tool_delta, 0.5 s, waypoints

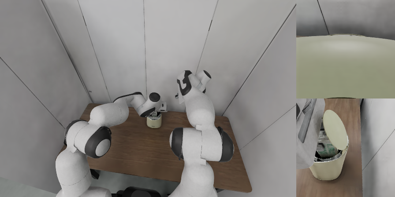R 209 724 699, -52 84 14, 8 -12 99, 0. L 41 845 658, 3 94 35, 100 0 -8, 40. Camera 1019, -1 73 69, 100 1 0

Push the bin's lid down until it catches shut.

R500500500500500500500 L500500500500500500513
